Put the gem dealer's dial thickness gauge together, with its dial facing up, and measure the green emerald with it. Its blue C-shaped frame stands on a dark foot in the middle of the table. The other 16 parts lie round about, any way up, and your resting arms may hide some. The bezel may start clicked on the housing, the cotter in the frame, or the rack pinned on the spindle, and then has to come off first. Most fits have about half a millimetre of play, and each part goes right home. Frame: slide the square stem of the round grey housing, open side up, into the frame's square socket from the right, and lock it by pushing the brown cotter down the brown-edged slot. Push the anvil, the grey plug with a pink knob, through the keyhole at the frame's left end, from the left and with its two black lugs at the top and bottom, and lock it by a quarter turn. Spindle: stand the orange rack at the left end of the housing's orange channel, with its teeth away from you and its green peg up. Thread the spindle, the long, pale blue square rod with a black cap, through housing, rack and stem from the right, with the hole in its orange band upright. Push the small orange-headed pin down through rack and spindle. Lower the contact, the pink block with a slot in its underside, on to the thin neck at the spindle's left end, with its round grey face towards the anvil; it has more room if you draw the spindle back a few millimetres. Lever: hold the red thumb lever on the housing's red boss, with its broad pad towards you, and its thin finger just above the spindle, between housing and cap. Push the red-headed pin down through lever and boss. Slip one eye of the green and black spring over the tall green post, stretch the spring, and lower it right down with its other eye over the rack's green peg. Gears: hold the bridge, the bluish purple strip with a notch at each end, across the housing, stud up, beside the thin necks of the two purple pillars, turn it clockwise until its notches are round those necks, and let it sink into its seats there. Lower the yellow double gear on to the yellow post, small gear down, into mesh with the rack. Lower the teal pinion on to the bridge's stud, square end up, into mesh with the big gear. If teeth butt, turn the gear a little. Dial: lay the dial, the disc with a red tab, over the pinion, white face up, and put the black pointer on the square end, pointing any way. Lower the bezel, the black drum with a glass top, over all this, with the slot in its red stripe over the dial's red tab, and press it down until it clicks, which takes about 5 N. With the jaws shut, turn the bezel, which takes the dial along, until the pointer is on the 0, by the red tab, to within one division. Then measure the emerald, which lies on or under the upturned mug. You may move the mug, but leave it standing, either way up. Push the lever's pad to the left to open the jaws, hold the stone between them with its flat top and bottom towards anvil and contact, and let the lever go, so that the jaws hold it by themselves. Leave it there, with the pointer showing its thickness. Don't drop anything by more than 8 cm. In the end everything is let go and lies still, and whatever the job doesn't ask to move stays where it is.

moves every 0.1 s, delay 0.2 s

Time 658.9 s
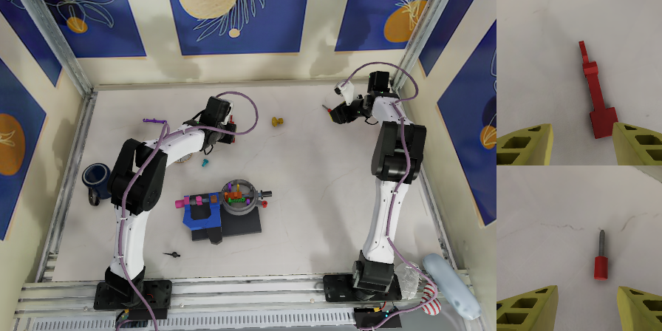C559 R570733439453572551575502566040 L476729420515576563597502475040

L501506514497488502500
L500506512497489502500
L499505509498490503500
L499504508498491503500
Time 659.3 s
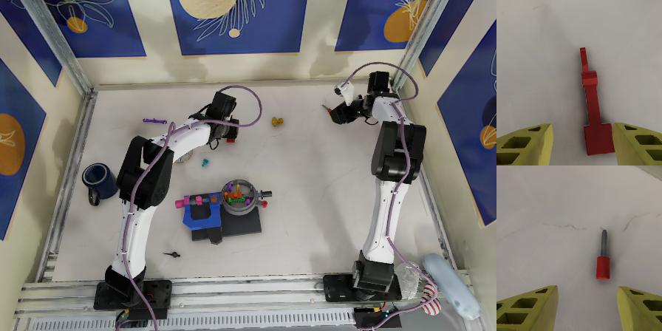C559 R570733439453572551575503566040 L477731423512579561598499483040

L499504509498492503500
L499504510499492503500
L498504507499493503500
L497503505500494504500
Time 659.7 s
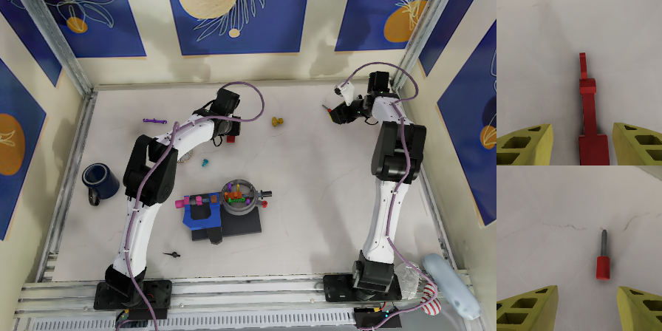C559 R570733439453572551575503566040 L479732426510580559599497488040

L496502503500495504500
L496501503501495505500
L496500504501496505500
L497500504502496505500
